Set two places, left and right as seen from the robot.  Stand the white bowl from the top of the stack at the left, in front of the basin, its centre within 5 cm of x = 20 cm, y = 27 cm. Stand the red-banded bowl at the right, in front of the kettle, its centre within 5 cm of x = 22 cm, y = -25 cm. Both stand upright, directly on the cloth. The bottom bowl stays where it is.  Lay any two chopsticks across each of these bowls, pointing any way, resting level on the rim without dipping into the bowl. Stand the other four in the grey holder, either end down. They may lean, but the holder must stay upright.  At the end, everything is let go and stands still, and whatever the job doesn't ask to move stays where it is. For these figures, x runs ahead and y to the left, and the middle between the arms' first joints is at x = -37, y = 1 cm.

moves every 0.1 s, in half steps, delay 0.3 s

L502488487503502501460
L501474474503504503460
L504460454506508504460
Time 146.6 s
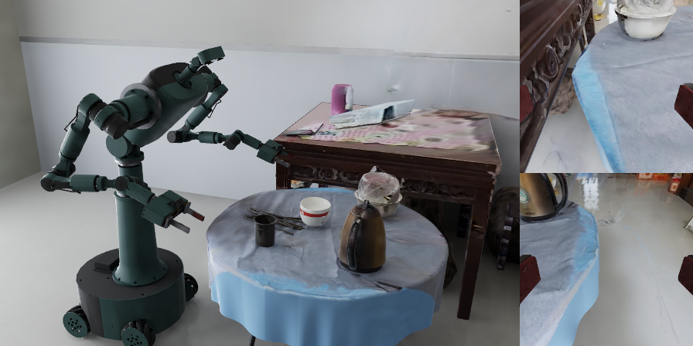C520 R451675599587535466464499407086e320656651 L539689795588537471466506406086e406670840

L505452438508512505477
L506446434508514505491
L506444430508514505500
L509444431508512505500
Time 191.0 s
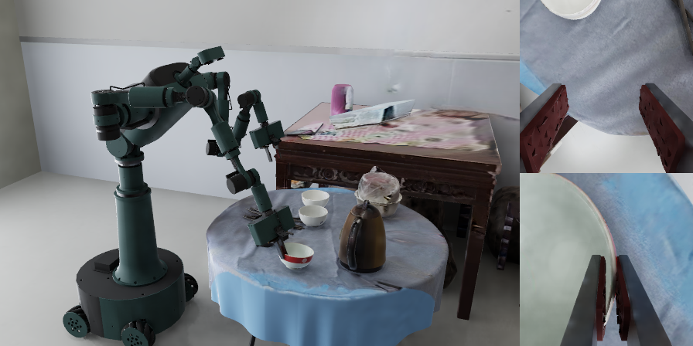C520 R523707605537591481425517436004e457579629 L518672757530594487425516436041e465669780

R499508498e494510472
R500508500501500497496
R500508500502502495497
R499508498
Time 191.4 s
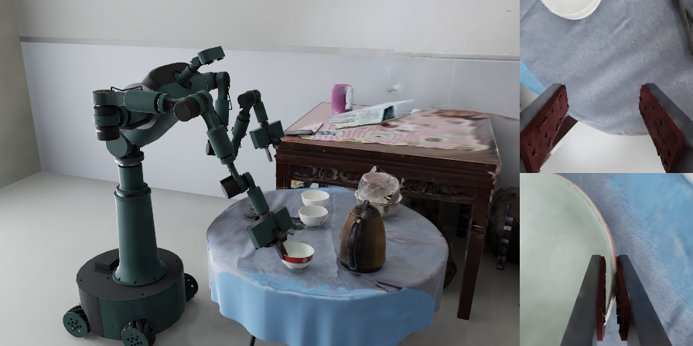C520 R522708605541590483425523438004e455580614 L518672757530594487425516436041e465669780

R498508501503500497496e496508484
R500506500
R499506498501498497496
Re495510481
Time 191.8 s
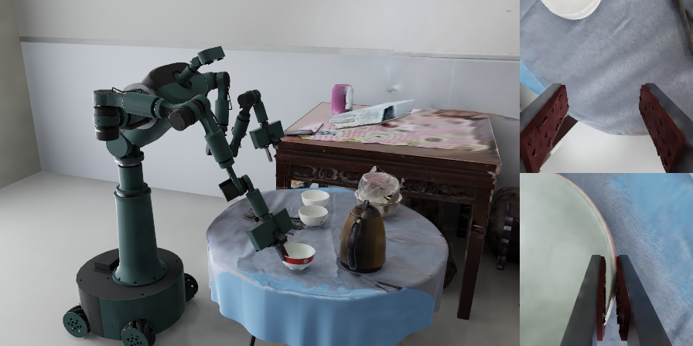C520 R523709605544588484426526438004e454583607 L518672757530594487425516436041e465669780

hold
hold
hold
hold
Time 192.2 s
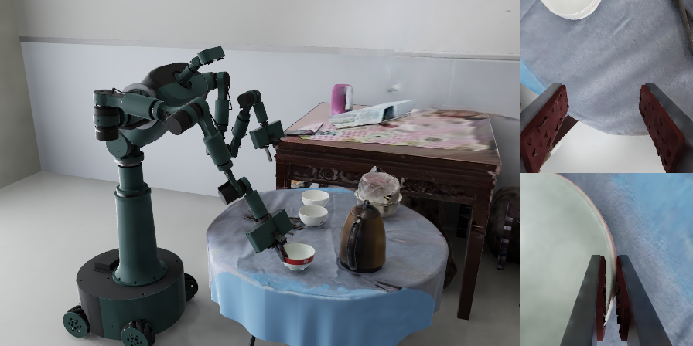C520 R523710605546588485426528439004e453584604 L518672757530594487425516436041e465669780

R500500500500500500523
R500500500500500500523
R500500500500500500512
hold
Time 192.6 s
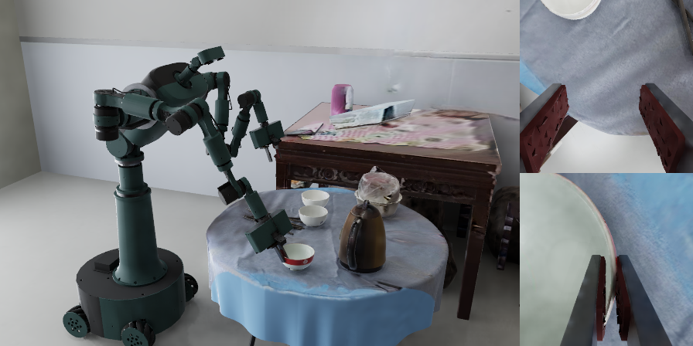C520 R523710605546588486426528439010e453584604 L518672757530594487425516436041e465669780

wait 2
R501480504
R500460506498498501500
R501438521496496501500
R501424538499494503500
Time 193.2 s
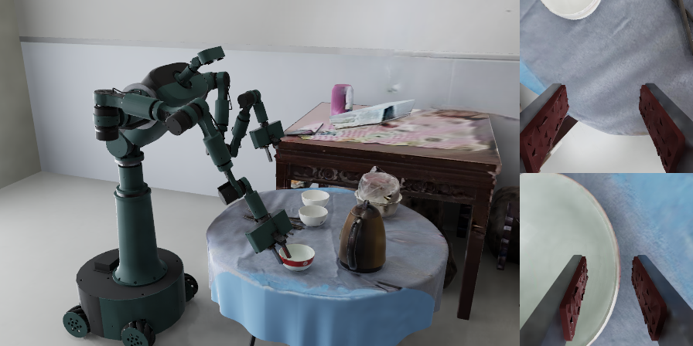C520 R523710605546588486426528439026e453584604 L518672757530594487425516436041e465669780

R502416546499492503500
R500416547497494503500
R501430542496494501500
R502444533496494501500
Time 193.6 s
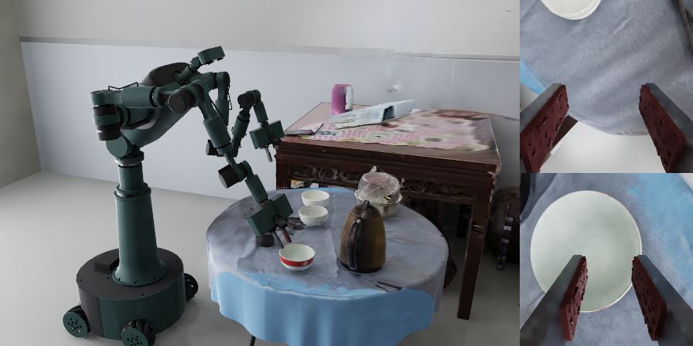C520 R523696610545588486428526436026e452570614 L518672757530594487425516436041e465669780

R500472517
R502492506
hold
hold
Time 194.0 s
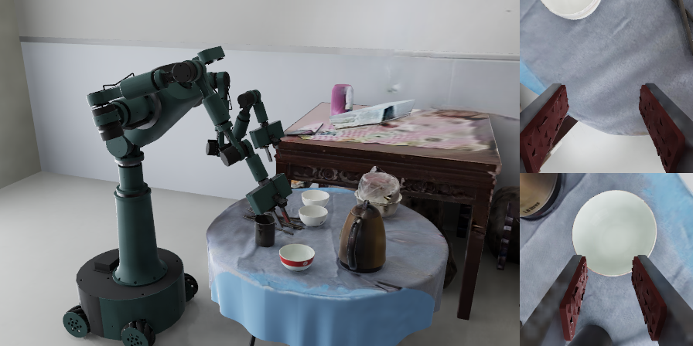C520 R522683618544589486430524433026e450558631 L518672757530594487425516436041e465669780

hold
L504504492e499502503
L509514473499498498500e493504505
L515530448499494496500e486508507
L514548422497494497500e480510509
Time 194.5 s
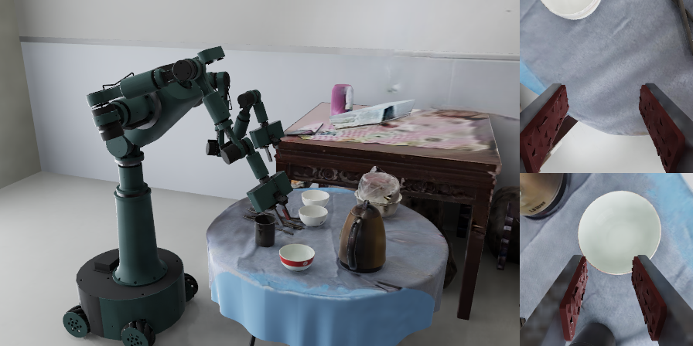C520 R523682619544589486431524432026e450557633 L518672757530594487425516436041e465669780

L506566404495494498500e476512511
L493582394492492501500e474512511
L477596391491494503500e474512511
L462604397489494506500e474512511
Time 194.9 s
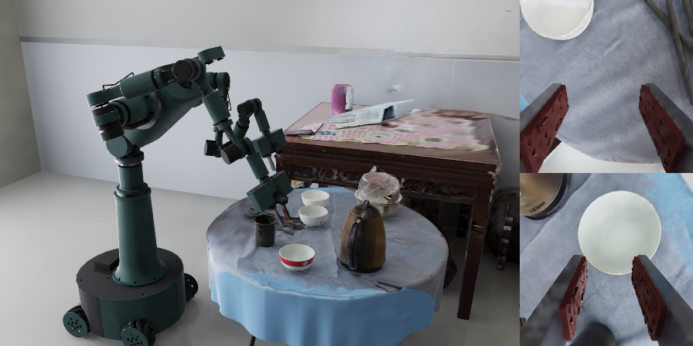C520 R523682619544589486431524432026e450557633 L521680743533593487428516432041e462671781

L452604409489494510500e476510511
L448592427491494512500e479508508
L454572449493494509500e483506506
L471542472496498506500e489504506
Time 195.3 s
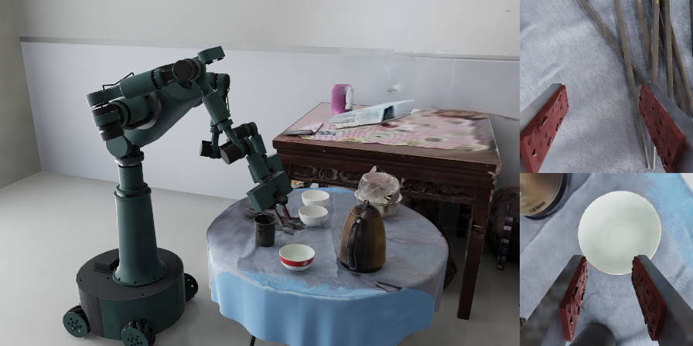C520 R523682619544589486431524432026e450557633 L516701719531593481432508427041e457673783

L488516491e497502503
L497504499
hold
hold
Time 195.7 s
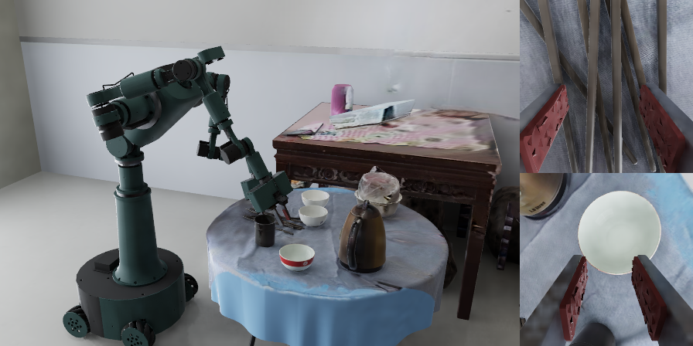C520 R523682619544589486431524432026e450557633 L507715710526594478434501425041e454674785

hold
L500502500
L500506500
L499508503
L499506503
L498506501
L500508500
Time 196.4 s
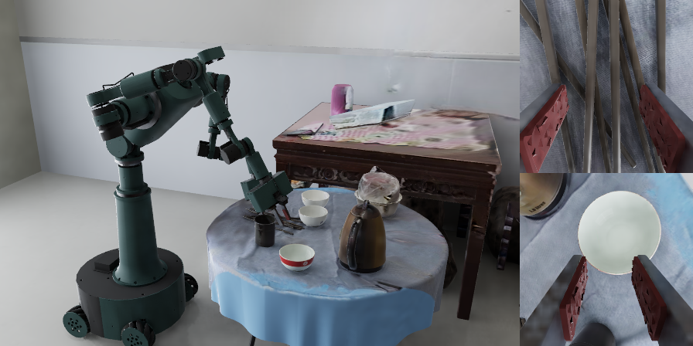C520 R523682619544589486431524432026e450557633 L508715710526594478434500425041e454674785

L501508502500502500500
L499508503e487502500
L498506501e485500499
hold
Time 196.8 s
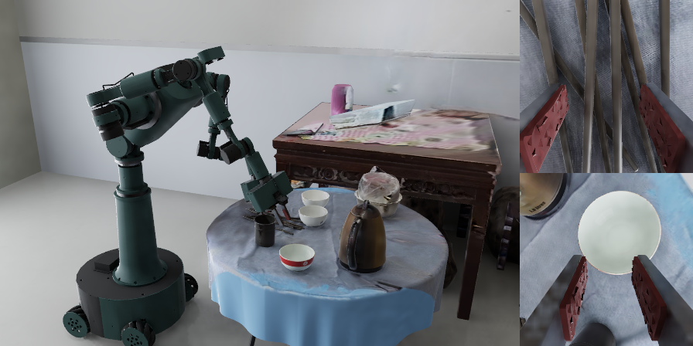C520 R523682619544589486431524432026e450557633 L507716710526594478434500425041e453675785

hold
hold
hold
L500502500500500500460
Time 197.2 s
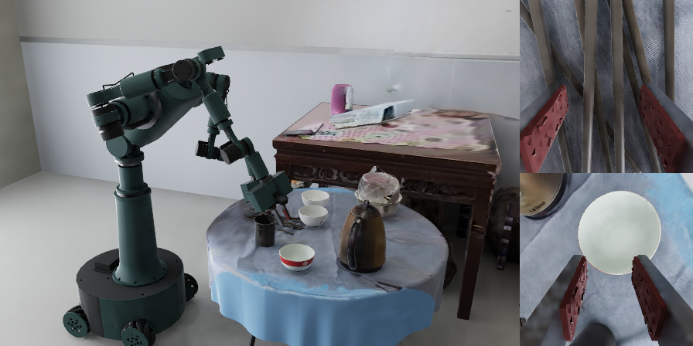C520 R523682619544589486431524432026e450557633 L507718711526594477434500425041e452675785

L500500500500500500460
L500500500500500500474
L500500500500500500488
L500500500500500500488
L500500500500500500488
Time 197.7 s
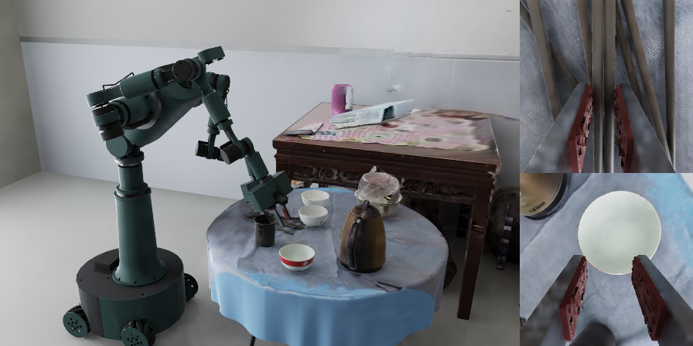C520 R523682619544589486431524432026e450557633 L507718710526594477434500425012e452675786

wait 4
L500478500
L501454502
L502436499497498499490
L503426501
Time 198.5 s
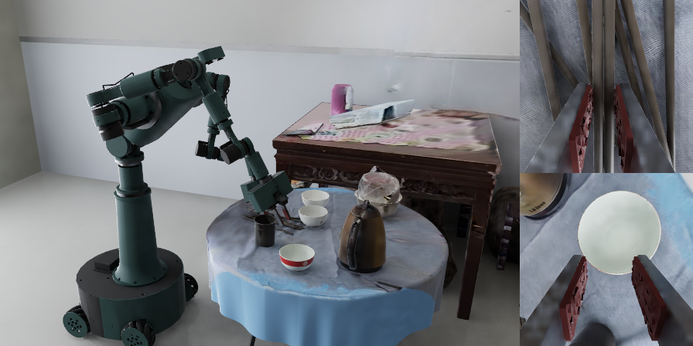C520 R523682619544589486431524432026e450557633 L507717711525594478434500425012e452675785

L522422513499496498490
L541420525499494498490
L555426535497494499490
L566434540497492497490e538482482
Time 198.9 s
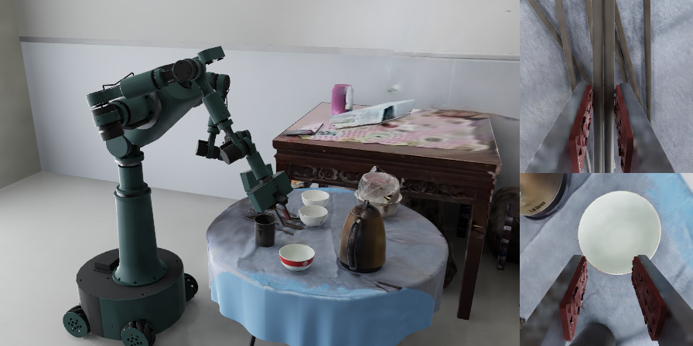C520 R523682619544589486431524432026e450557633 L508704712526594478434500425012e454673781

L560446536499492496490e533482486
L549456529
L525476516
L506494504
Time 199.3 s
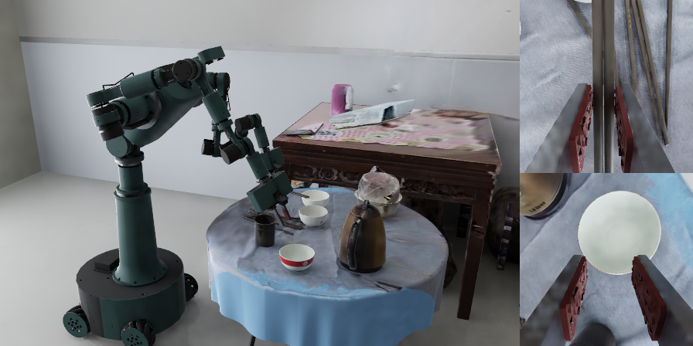C520 R523682619544589486431524432026e450557633 L520689719529593478438501421012e461669777

hold
hold
hold
hold
